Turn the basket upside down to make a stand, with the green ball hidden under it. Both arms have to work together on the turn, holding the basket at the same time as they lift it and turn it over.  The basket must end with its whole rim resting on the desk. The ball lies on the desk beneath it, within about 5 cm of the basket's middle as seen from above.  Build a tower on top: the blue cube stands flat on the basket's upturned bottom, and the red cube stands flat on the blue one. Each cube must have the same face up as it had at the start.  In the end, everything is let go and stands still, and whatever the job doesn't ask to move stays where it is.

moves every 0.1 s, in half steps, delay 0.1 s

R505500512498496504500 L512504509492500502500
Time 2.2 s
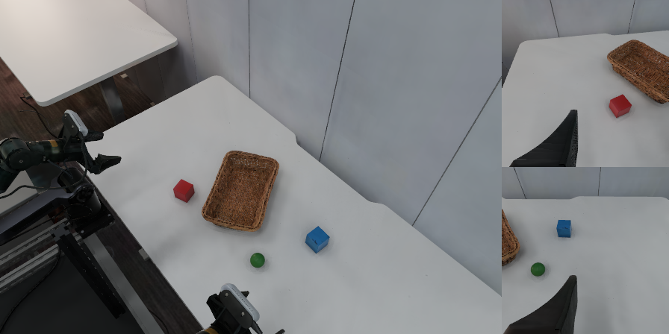C550 R511708322566553553564498423100 L409704435568551553561502421099

R509500524496492506500 L523510517486500505500
R516500543494488510500 L541516528476498509500
R521498557491486512500 L555522534468498511500
R523496571491482514491 L564528539464496510492
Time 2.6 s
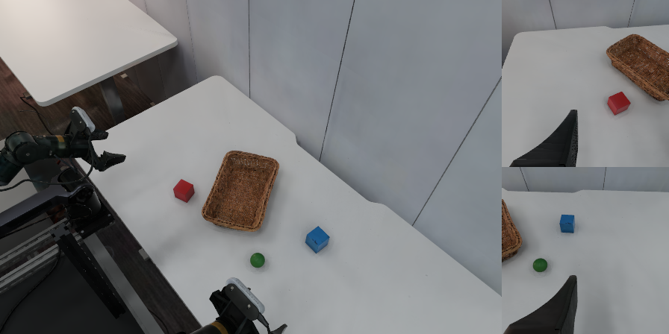C550 R513709326560560553568498427100 L414707438564560547561496421099

R523494579491480514491 L572530539462494510492
R517490559496484508495 L555520530474494507495
R517492561496486508491 L557522529474494507491
R517496569494484508492 L565526527470494507492
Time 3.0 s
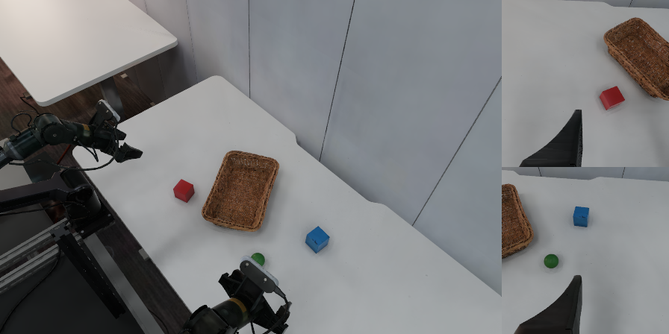C550 R516711338548568555576500435086 L424712444558573536564486424085

R517496567496486508500 L563526525470494505500
R519498569496488508491 L569528523472494505491
R521500571494488506491 L573534521472492505491
R517500575496486508495 L575536521472492507500
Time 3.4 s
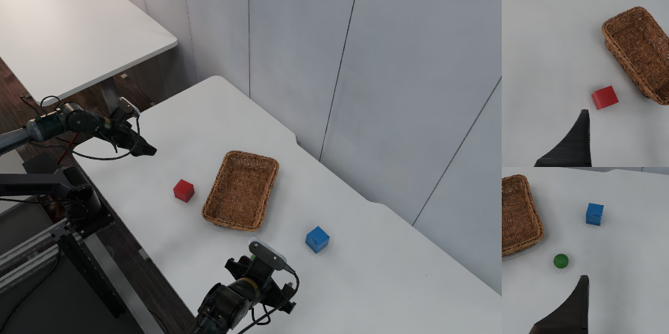C550 R518712347540573555580501440076 L433717448554580527567479428075

R515502579496486508491 L575540519472490507492
R514504583496486508492 L577542517472490507492
R512508587496484508500 L579546518472490507500
R509504562498490504500 L558532511480492503500
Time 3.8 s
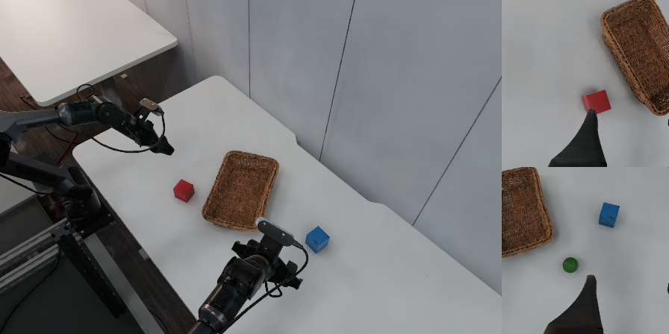C550 R520714359532578554584503446068 L444725451547587516571473435068

R507506562498490504491 L558534509482492503492
R509510570498490504491 L564540507480490505491
R510514583496488506495 L574550509478488507495
R507508564498490504500 L556538506482490505500
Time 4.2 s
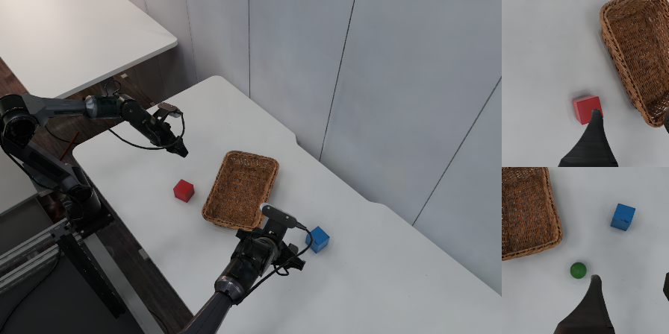C550 R521718370525582552587504451060 L454731453543590509575470441059

R505510566498490504500 L554540504484490503500
R505516574498490504500 L560544503482490503500
R506522586498488506500 L570552503480490505500
R505514564500490504500 L552540502484492503500
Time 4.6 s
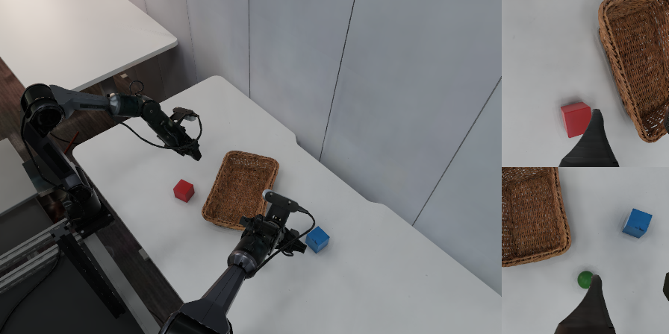C550 R522722380520584550589505456060 L462738454540592503578467447059

R503514566500490502500 L546538500486492503500
R503518572498490502500 L548540498486490503500
R502524586498490504500 L556548498486490505500
R503518566500492502500 L542536498488492503500
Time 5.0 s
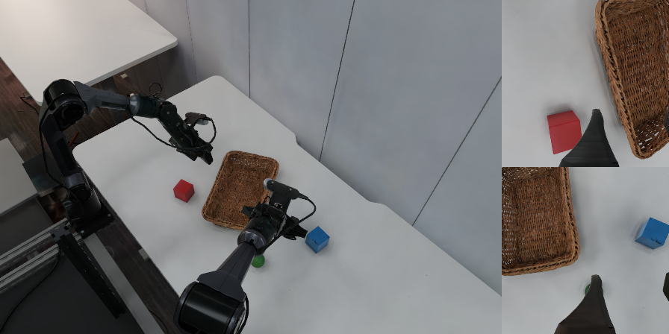C550 R522727391515586548592506460060 L470744454538593498581466452059

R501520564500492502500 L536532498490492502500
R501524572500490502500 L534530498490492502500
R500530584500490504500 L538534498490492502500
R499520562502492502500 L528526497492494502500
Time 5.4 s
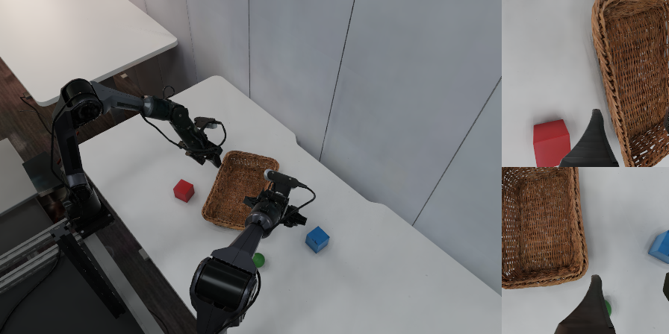C550 R522732401511588547593508464060 L475749455536593495583465456059

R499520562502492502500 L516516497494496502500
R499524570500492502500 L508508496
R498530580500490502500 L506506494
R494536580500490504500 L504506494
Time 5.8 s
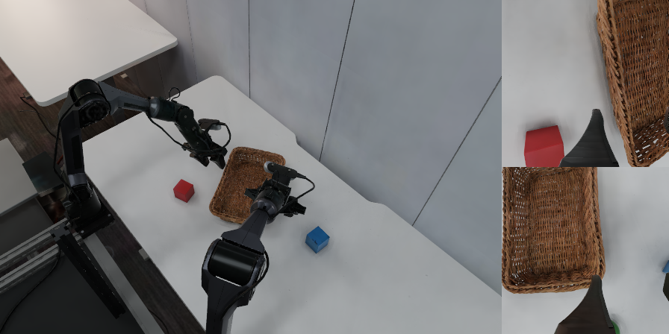C550 R522737412508588547594509468060 L477750455536593495583465457059

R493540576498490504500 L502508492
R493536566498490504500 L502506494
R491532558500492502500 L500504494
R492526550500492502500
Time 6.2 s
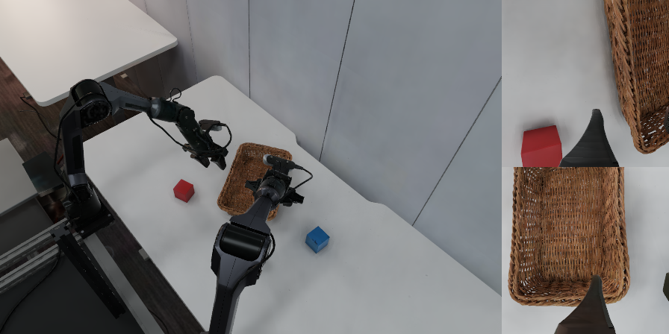C550 R522744423504589546596510473060 L477751455536593494584465458059

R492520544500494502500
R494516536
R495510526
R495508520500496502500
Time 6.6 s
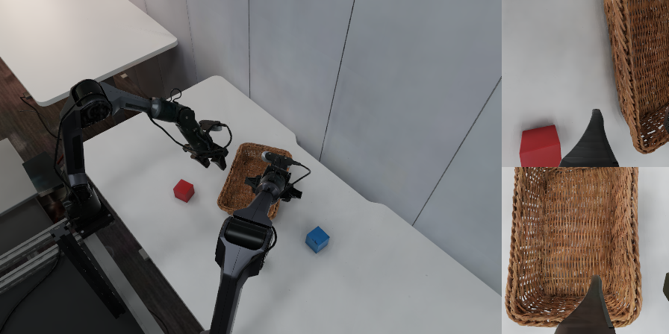C550 R521748429502589546596510475060 L477751455536593493584465458059

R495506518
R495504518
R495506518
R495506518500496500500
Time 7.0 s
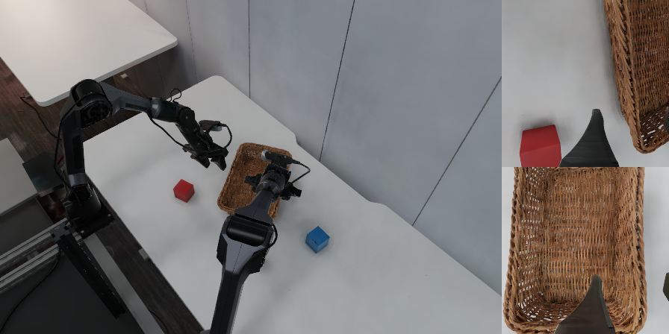C550 R521750431502589546596511476060 L477751454536593493584465458059

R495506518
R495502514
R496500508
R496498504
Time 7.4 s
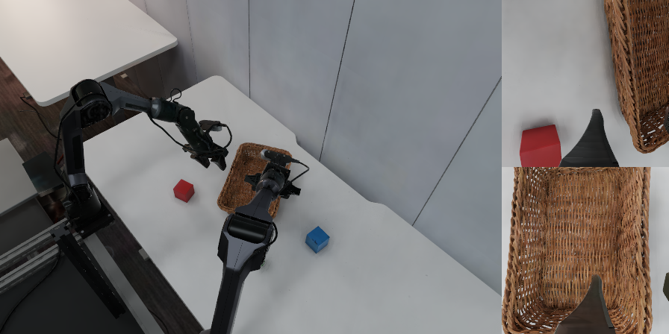C550 R520751433501589546597511476060 L477751454536593493584465458059

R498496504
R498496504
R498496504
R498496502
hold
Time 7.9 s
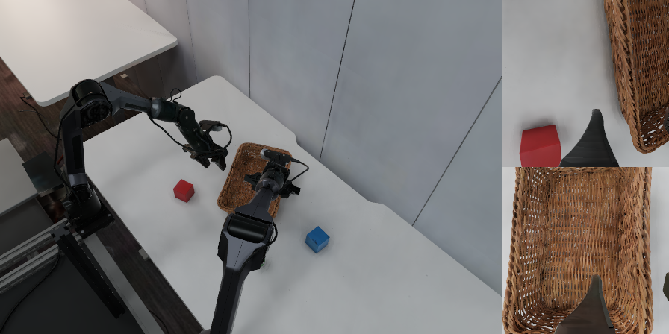C550 R520751433501589546597511477060 L477751454536593493584465458059

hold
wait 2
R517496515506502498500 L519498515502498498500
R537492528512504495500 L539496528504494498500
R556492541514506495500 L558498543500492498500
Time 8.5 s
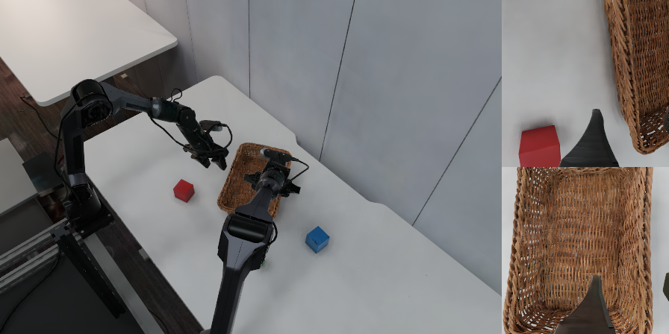C550 R521751435501588547597511478060 L479751456536593493584464460059

R570494547514508497500 L566502549498490500500
R556506537506506506500 L545512534490492506500
R533518521495504514500 L523522519483494511500
R510532506487500521500 L506530508479496513500
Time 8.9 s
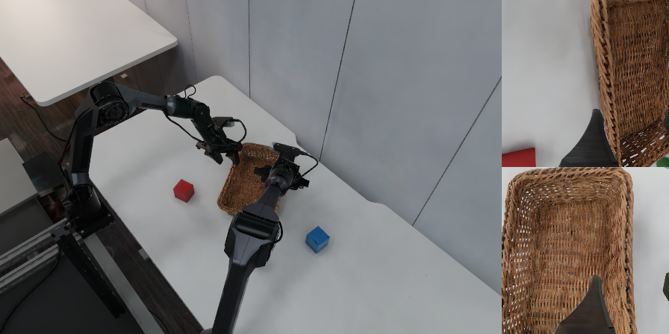C550 R529751442501586551596513476060 L489753460535593491586464465059

R500538502483498523500 L502534502477496513500
R496542502481498523500 L504536498477496513500
R496544502483498523500 L508538498477496511500
R498544502485500521500 L508536498480496509500
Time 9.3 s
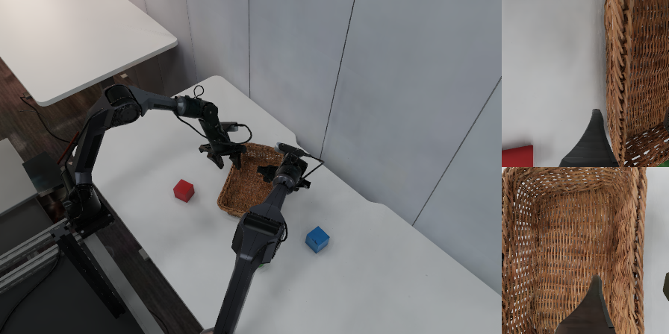C550 R527758444490590543595522477060 L489760459528594479590467471059

R502538500489502516500 L506532498484496507500
R504532500491502512500 L506526500490496504500
R504522500494504510500 L506518502494496502500
R504516500496504506500 L506514504
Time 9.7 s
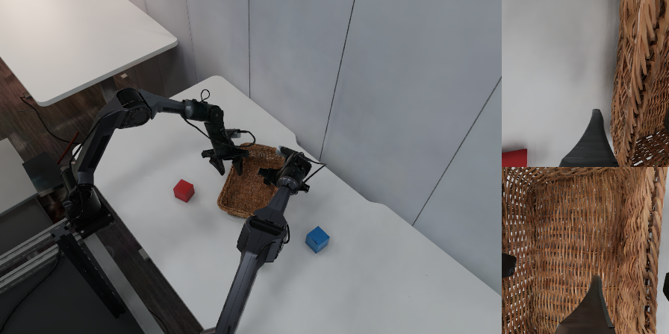C550 R526764445483591538593527476060 L489766458524593472591469474059

R506516498498504506500 L506512504
R506516500 L506512504498498500500
R506516500 L508512506
R508516500 L508512506
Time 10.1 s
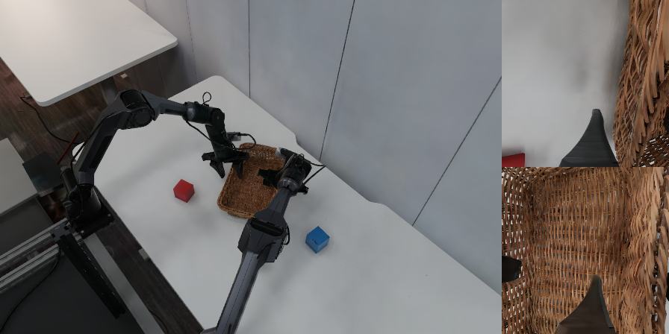C550 R526767445481591537592529475060 L489769457523593471592469476059

R508510500498502502460 L508506506500498498460
R510504500500502502460 L508502508500498498460
R510500498500504502460 L508498510502498498460
R510498496500504500474 L508496510502498496474
